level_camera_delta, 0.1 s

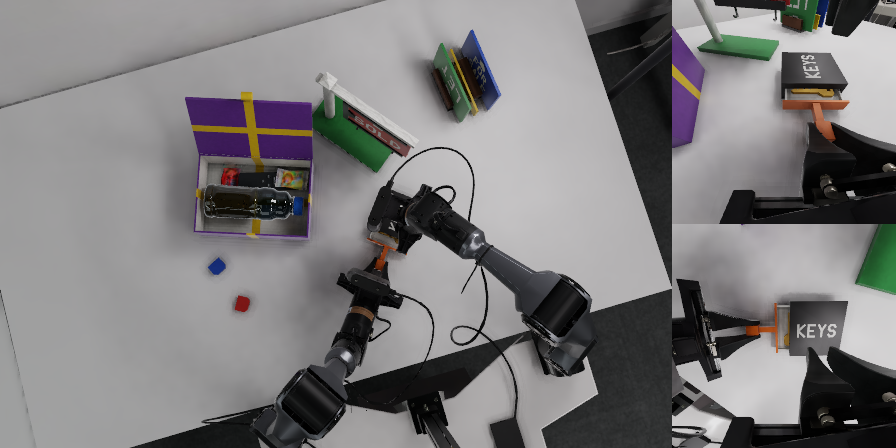R 136 1374 148, -8 100 5, 37 -2 93, 19. L 83 1452 60, 31 57 76, 93 0 -37, 18. Camera 1470, -1 99 10, 100 1 0

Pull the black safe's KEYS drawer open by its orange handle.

R495506478499501498499 L489502474500500501488
